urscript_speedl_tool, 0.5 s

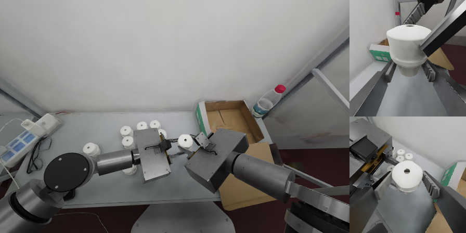R 54 388 153, -53 65 54, 72 1 70, 46. L 44 429 157, 90 30 32, 34 1 -94, 40. Camera 584, 3 84 54, 100 -4 0

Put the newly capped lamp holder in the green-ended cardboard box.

speedl(in_tool([0.000, 0.000, 0.000, 0.00, 0.00, 0.00]), a=5) # right
rq_move(137) # right
speedl(in_tool([-0.004, -0.001, 0.001, 0.01, -0.01, 0.01]), a=5) # left
rq_move(72) # left
